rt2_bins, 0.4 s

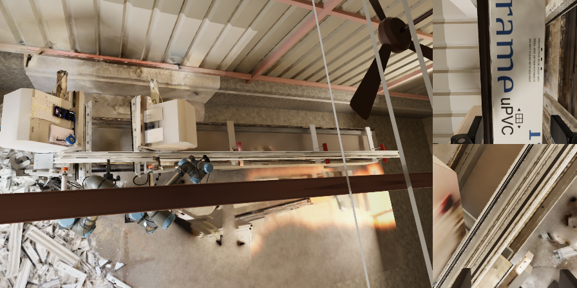R 384 -701 456, 32 12 -94, -77 -54 -34, 87. L 441 -34 286, 100 0 0, 0 0 -100, 71. Camera -2 -2 2652, 22 -39 -90, -9 -92 38

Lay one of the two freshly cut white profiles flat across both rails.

0 128 128 128 128 128 128 1 130 128 128 128 128 128 51
